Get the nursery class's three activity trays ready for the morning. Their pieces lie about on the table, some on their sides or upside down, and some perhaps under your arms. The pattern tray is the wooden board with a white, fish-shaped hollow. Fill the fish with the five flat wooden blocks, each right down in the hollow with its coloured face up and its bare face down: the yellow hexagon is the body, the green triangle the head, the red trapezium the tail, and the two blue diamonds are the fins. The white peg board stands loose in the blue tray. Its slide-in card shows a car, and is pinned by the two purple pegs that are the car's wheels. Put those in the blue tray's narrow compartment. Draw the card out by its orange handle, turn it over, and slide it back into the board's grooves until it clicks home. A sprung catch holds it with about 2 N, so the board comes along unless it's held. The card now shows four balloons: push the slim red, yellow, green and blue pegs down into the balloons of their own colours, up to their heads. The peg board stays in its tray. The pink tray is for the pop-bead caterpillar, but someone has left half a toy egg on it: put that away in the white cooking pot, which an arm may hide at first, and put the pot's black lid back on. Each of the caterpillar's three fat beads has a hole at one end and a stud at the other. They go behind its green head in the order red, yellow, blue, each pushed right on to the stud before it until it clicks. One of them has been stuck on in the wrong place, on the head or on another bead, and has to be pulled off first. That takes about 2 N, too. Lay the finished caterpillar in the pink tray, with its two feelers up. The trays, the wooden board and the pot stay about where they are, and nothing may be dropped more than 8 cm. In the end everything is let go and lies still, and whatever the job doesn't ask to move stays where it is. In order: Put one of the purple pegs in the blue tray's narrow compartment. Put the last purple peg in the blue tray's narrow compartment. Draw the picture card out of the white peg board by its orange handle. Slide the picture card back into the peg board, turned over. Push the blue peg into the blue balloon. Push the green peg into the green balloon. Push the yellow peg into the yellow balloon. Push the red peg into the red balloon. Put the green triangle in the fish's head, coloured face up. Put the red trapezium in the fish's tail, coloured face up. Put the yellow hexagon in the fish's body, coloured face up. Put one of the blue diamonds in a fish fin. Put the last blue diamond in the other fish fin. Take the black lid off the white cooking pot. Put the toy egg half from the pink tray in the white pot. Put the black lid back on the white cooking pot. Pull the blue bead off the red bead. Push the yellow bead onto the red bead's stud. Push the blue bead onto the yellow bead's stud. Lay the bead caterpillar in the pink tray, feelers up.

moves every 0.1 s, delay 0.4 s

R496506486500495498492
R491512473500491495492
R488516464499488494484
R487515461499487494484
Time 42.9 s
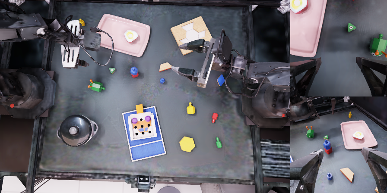C581 R523632303409524533535506594068 L447655313526597505506493600069

R486513462500488494485
R484510463500488495492
R484510462500488495500
R484510462500488496500
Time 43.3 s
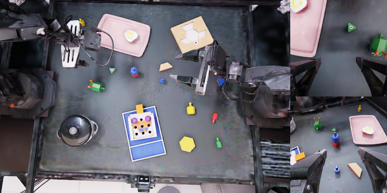C581 R521638294408531523526504597053 L447655313526597505506493600069

R484510463500488496500
R484509462501488496500
R484510462501488496500
R484508462500489496500
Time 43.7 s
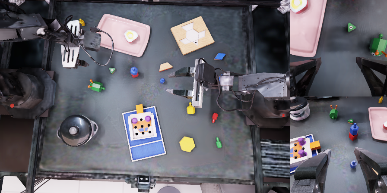C581 R517644282408538510512502599041 L447655313526597505506493600069

R485508464500490497500
R486506468500491498500
R487504472500493499500
R489502478500494499500
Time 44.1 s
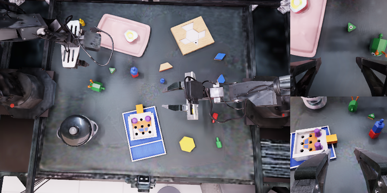C581 R513650269411545497497500600041 L447655313525597505506493600069

R490500482500495500500
R491497487500497501500
R491498491
R490499494
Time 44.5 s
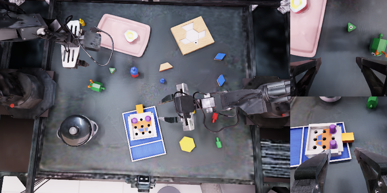C581 R510654259414550489487500599041 L447655313525597505506493600069

R489499496
R490499496
R490499496
R490498496
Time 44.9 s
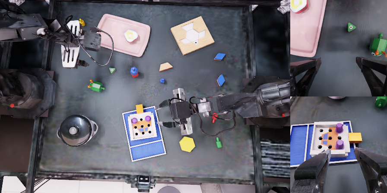C581 R509657256415551486484499599041 L447655313525597505506493600069

R491495497
R492493497
R494492497
R494491497
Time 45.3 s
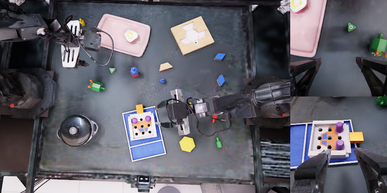C581 R507659255415552487484499599041 L447655313525597505506493600069

R494491497
R494492497
R496493497
R497494498
R498496499
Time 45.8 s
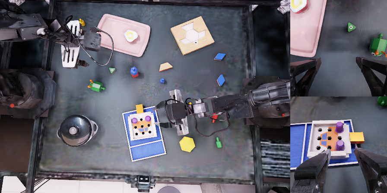C581 R507660255415551487484499599041 L447655313525597505506493600069

R499496499
R500498499
R500498500
hold
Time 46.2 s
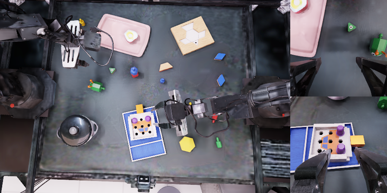C581 R505659255415550486484499599041 L447655313525597505506493600069

hold
hold
hold
R493513501
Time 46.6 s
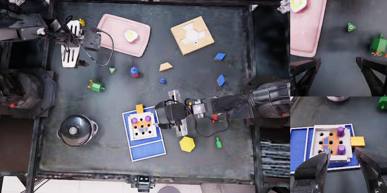C581 R505658254414549486484499599041 L447655313525597505506493600069

R485525501500501499500
R486526500
R490519502
R495511501
R498507502
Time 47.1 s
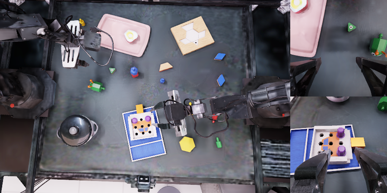C581 R504659254414549486484500599041 L447655313525597505506493600069

R499505502
R500504502
R500504502
R500504502
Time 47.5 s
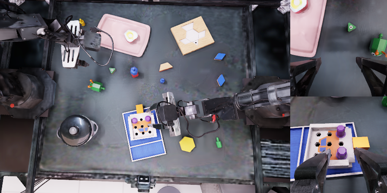C581 R501664254414550486484500599041 L447655313525597505506493600069

R500503502500501500492
R499501502500501500492
R500501501500500500484
R500501501500500500484
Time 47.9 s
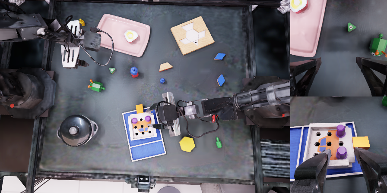C581 R501665254414550486484500599041 L447655313525597505506493600069

R500500501500500500484
R500500501500500500486
R500500500500500500489
R500500500500501500489
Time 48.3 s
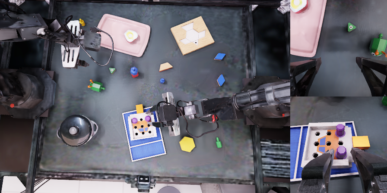C581 R501666254414550486484500599025 L447655313525597505506493600069

R500500500500501500493
R501500500500500500493
R498488499500500500493
R495475498
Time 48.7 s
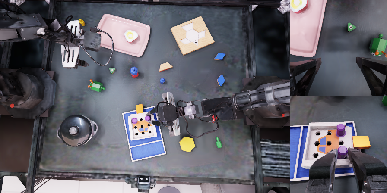C581 R501666254414550486484500599016 L447655313525597505506493600069

R498466499
R501465500
R503467488499498493490
R503471476499497485490
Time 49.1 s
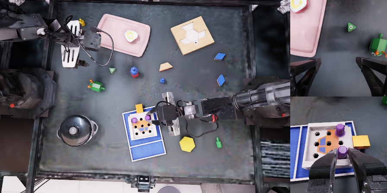C581 R500664254415550487485500599016 L447655313525597505506493600069

R504481471500496480490
R505492469501496478490
R505500473502496478490
R504504475503497478490
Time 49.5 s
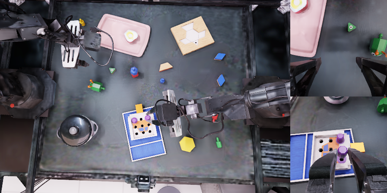C581 R501655254418555487485501599016 L447655313525597505506493600069

R505507476504497477490
R505507475504497477490
R505506476504498477490
R504506476505498477490
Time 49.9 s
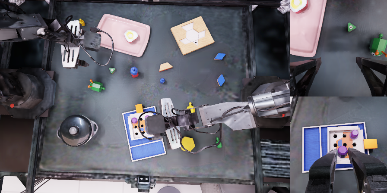C581 R502653245436575485482504598016 L447655313525597505506493600069

R505506475505498478490
R506505475506498478490
R506508475506498478490
R506510475506497478490
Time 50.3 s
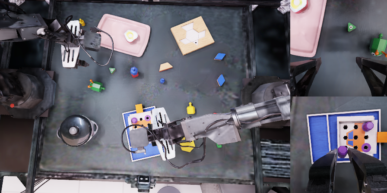C581 R503656238460591488481504598016 L447655313525597505506493600069

R505513480505498484490
R503513485503499491490
R502511488501499496490
R502508490501499497490
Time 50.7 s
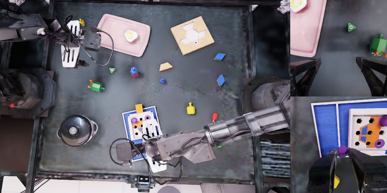C581 R505660232486599495480502598016 L447655313525597505506493600069

R500505492
R500503492500499498490
R502503492
R501503492500499499490
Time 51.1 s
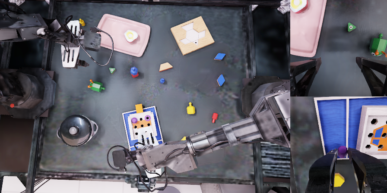C581 R506666228499600499479501598016 L447655313525597505506493600069

R501502492500498499490
R501501492
R502498493
R501498493
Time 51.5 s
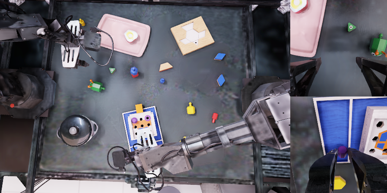C581 R506669227502600500479501598016 L447655313525597505506493600069

R502498493
R502497493
R502497493
R502497493
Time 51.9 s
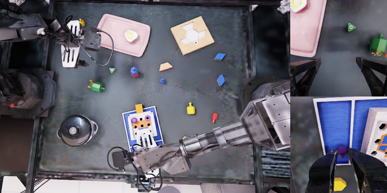C581 R506670227503600500479500598016 L447655313525597505506493600069

R502498494
R501497496
R499497500
R499498501
R499497502
R499497501
R499498501
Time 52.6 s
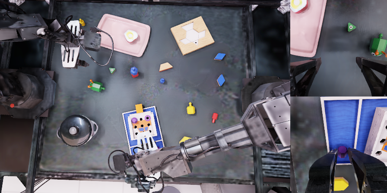C581 R506670225503600500478501597016 L447655313525597505506493600069

hold
hold
R499498501
R499499501
hold
hold
hold
R499498501
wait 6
R500500500500500500514
R500500500500500500509
R500500500500501500506
hold
hold
hold
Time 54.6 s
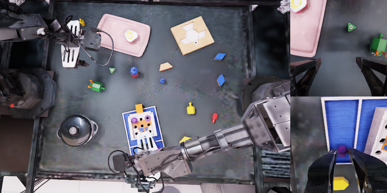C581 R506670225503600500478501597022 L447655313525597505506493600069

R497484502
R495469503
R485461520499502502516
R477463535499503503516
R475474543499503503510
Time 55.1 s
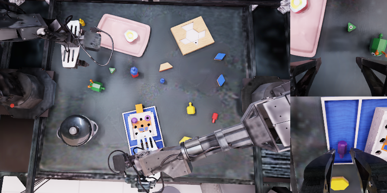C581 R506669225503600500478501598025 L447655313525597505506493600069

R476482542500503502500
R480487534
R487493522500500501500
R490503518500500499500
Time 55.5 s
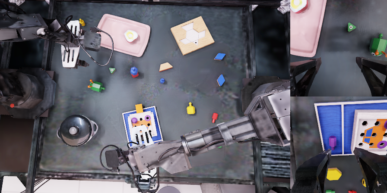C581 R501658232501600499480501598040 L447655313525597505506493600069

R490509517
R491512516500501498500
R492512515
R494512512
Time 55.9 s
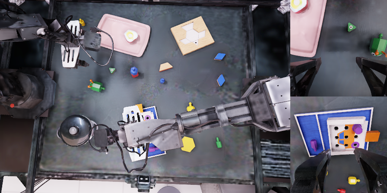C581 R495651243497600499483501599041 L447655313525597505506493600069

R495511509
R496511507
R496511507501500498500
R496510508
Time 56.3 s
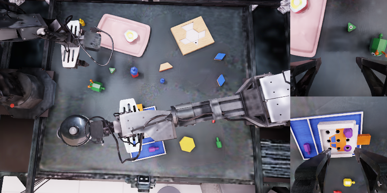C581 R491652249497600499485501599041 L447655313525597505506493600069

R497510507
R498510506
R499509504
R501509502
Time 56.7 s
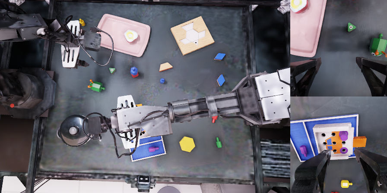C581 R490653251497600499485501599041 L447655313525597505506493600069

R501509501
R501508501
R500506500
R500504501
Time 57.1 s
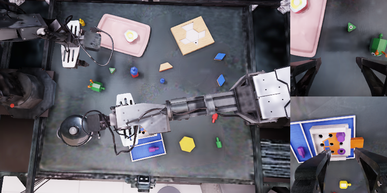C581 R489653252497600499485501599041 L447655313525597505506493600069

R500502501
hold
hold
hold
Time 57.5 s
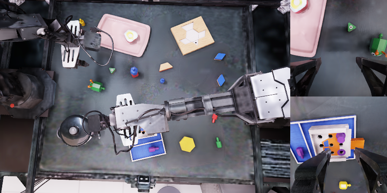C581 R489655252499600499485501599041 L447655313525597505506493600069

R500515500500499499500
R500530500
R501533500500498498500
R503527500
R504519500
R504512500
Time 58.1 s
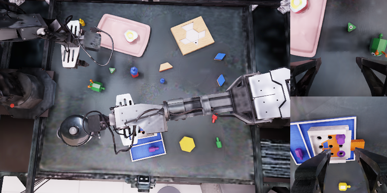C581 R489657252499600499484501599041 L447655313525597505506493600069

R504507500
R504505500
R505505500
R504504500
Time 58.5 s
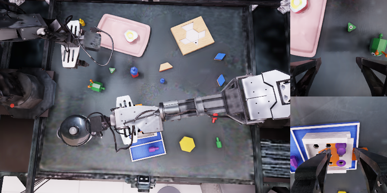C581 R488665252499600499482501598041 L447655313525597505506493600069

R504505500
R503504500500500499492
R502501499500500500492
R501500499500500500484
R501500499500500500484
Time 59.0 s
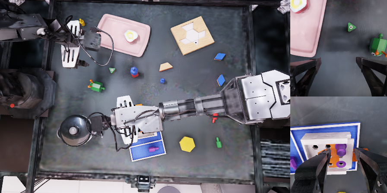C581 R489666253500600499482501598041 L447655313525597505506493600069

R500499499500500500484
R500498499500500501486
R500499500500500500489
R500498501500500500489
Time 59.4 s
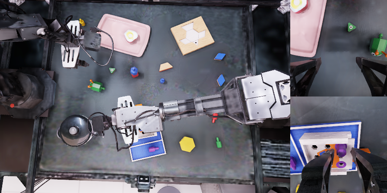C581 R489667253501600499482501598025 L447655313525597505506493600069

R499498500500500501493
R500499500500500500493
R497486500500500501493
R495474499
